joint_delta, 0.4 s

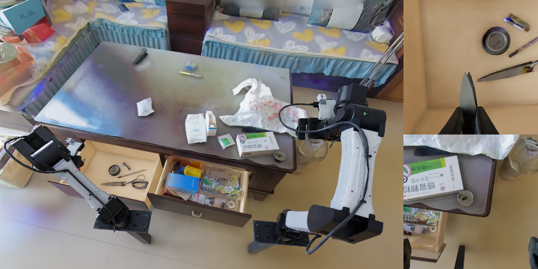R joints -12 76 98 -85 -5 -12, 269 -351 629, 47 0 -88, 3 -100 2, 98. L joints 58 131 76 -29 19 65, 260 625 241, 33 -10 -94, -14 -99 5, 13. Camera -177 10 1217, 57 2 -82, 7 -100 3

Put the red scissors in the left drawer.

L453686561690497430487
